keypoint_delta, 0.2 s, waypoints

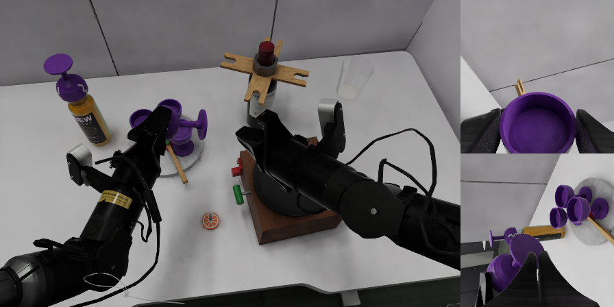R 26 439 294, -61 37 70, 30 93 -23, 0. L -110 442 314, 27 5 96, 30 -95 -4, 55. Camera 694, 0 86 51, 100 0 0

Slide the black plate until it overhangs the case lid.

R515514511497534478505531479 L489517506514530496495498498
